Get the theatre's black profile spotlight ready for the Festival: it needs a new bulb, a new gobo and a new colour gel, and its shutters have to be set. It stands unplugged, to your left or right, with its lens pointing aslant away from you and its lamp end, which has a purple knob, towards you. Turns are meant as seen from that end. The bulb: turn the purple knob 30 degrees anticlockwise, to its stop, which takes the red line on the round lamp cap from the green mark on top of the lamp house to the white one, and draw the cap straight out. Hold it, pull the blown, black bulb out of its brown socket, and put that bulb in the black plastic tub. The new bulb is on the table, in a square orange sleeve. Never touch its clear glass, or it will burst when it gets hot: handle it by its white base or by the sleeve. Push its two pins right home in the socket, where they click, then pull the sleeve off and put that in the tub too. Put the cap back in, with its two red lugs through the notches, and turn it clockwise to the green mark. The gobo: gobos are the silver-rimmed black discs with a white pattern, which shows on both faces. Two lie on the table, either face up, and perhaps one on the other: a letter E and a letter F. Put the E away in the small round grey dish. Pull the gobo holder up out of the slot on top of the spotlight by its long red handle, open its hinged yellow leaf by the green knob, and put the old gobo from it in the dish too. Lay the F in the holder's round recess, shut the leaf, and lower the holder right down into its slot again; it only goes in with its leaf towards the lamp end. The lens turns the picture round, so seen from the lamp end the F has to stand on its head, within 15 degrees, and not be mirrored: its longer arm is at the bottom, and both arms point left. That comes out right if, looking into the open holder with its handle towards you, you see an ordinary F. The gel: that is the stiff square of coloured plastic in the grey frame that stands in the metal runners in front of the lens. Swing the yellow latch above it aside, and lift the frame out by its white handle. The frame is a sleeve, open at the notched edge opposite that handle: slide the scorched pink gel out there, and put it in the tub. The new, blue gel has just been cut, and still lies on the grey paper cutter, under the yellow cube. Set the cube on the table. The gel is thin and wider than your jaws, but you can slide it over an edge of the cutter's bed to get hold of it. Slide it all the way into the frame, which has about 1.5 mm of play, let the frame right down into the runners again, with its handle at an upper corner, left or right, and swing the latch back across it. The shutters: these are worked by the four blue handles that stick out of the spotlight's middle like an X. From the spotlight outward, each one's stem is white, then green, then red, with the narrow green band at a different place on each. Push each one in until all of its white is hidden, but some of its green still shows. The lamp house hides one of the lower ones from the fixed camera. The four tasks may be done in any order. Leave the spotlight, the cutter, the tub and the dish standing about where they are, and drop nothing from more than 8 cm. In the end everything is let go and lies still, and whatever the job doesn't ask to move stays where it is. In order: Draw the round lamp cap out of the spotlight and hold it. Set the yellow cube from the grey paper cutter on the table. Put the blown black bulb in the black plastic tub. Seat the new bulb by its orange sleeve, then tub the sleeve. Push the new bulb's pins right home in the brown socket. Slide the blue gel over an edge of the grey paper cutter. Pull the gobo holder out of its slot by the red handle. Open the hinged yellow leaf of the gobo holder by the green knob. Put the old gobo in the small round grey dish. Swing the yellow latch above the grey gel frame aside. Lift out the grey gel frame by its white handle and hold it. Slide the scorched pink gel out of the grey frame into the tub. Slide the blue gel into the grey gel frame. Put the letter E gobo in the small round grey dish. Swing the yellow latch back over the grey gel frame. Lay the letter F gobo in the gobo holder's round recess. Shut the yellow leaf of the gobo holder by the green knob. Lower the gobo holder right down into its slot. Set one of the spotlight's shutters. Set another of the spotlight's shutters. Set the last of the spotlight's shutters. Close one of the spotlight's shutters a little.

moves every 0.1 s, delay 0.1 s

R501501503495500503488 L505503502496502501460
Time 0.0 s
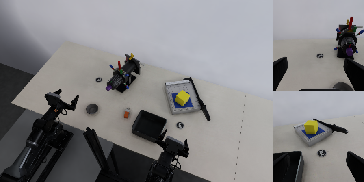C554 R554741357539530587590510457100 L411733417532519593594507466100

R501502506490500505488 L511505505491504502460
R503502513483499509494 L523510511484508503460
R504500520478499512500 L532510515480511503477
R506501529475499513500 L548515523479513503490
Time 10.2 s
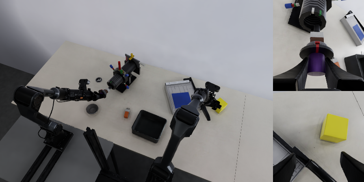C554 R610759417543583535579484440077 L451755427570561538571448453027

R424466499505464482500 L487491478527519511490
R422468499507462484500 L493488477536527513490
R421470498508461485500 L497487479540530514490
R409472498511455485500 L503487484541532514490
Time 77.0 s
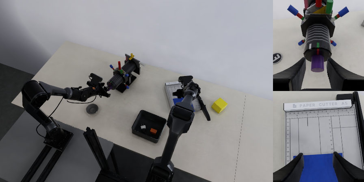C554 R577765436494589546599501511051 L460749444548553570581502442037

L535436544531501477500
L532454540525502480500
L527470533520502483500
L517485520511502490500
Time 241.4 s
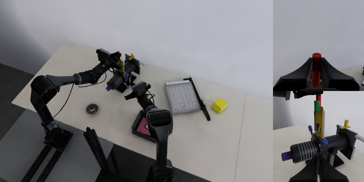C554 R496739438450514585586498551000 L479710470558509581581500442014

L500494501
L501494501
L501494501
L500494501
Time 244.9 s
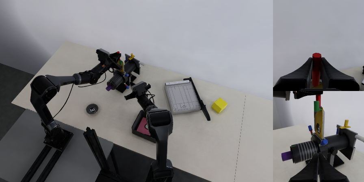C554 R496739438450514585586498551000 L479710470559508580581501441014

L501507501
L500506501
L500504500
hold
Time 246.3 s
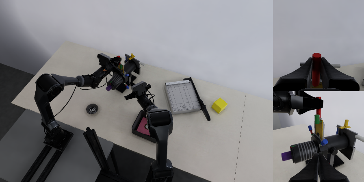C554 R496739438450514585586498551000 L479720470558509581581500441014

L501525499
L501520499
L501516499
L501511499
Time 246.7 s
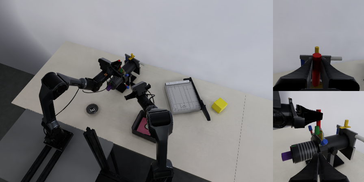C554 R496739438450514585586498551000 L479728470558509581581500441014

L501508499
L501504499
L501502499
hold
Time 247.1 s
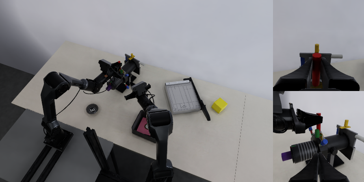C554 R496739438450514585586498551000 L479730470558508581581500441014

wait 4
R500514505496501499500 L500501500500500500522
R500527511493501498500 L500501500500500500522
R500552521487501495500 L500501500500500500517
R500569528482502492500 L500503500
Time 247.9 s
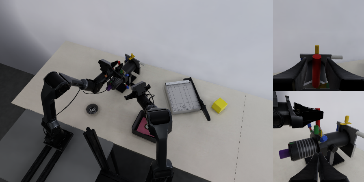C554 R496744440450519585586499551000 L479730470558507581581500442033

R500580531481501490500 L495503494
R499584531481501489500 L491503487
R499570525485500491500 L480498479503502506500
R499555519488500493500 L471488475508503510500
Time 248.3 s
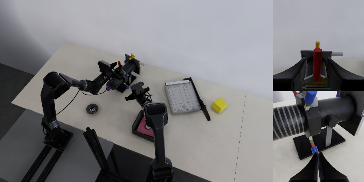C554 R497769451455540580587501548000 L477732468558509581581501441034

R499530510493500496500 L465482482517506521500
R499513505497500498500 L461480492523508530500
R498502501 L464486504527509537500
L469494510527510540500
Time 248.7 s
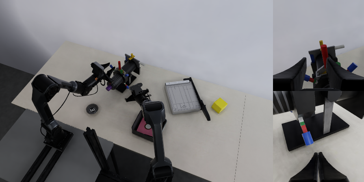C554 R497780454458548577588501548000 L466727463562509578573529439034

L476504519527510542500
L481509526526511543500
L487513536526512542500
L491520543525513542500
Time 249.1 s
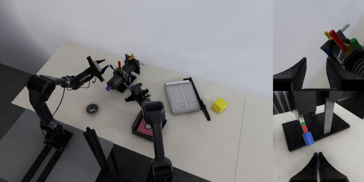C554 R496780454458548577588501548000 L458727470567514573542574447034

L495523539520512535500
L498521534516510528500
L498513521509505517500
L498507511505502509500
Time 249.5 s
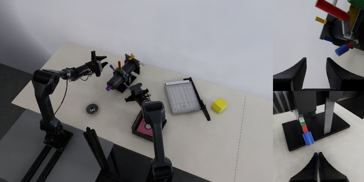C554 R496780454458549576588501548000 L457734481570523567505593463034

L497502505502500504500
L497501504
L496500504
L497500504
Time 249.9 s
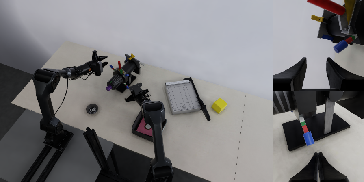C554 R496780454458549576588501548000 L458735482570525567500594465034

L497500503
L498500502
L498501501
hold
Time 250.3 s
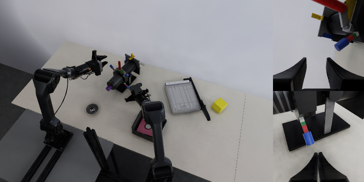C554 R496780454458549576588501548000 L457735483570525567500594466034

hold
hold
hold
R498500502 L501500500499500500466
R496500504 L501500500500500500466
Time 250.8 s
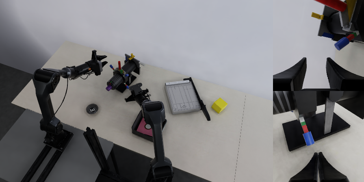C554 R496780454458549576588500548000 L457735483569525567499594466027

R492499506 L500500500500500499480
R489501507
R490502505 L502501499
R492503503 L504503497
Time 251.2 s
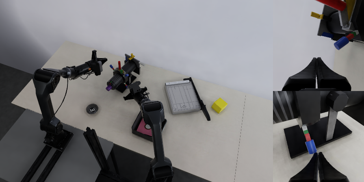C554 R494778456457548577587499549000 L457735484569525567499594465000

R493500503 L507506495
R493497504 L508509494
R493496504 L511511492
R494496504 L512512491
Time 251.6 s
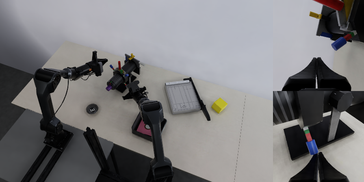C554 R492779457458550576588500548000 L457737483569525568499594466000

R495496503 L511511491
R495497502 L510510491
R496498501 L509509492
R496498501 L509508493
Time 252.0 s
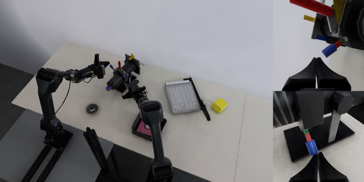C554 R492778457459550576588500547000 L460740481569525568499594466000

R496498501 L507506494
R496498501 L506505494
R497498501 L505504495
R497499500 L505504495
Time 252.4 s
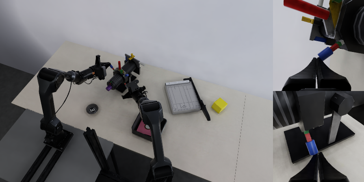C554 R492778458459550576588500548000 L461742480569525568500594466000

R498499500 L505504495
L504503495
L504504495
L504503495
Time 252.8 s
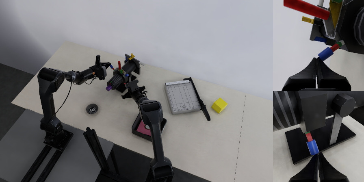C554 R491777458458549576588500548000 L462742480569524569500594466000

L503503496
L502502498
hold
hold
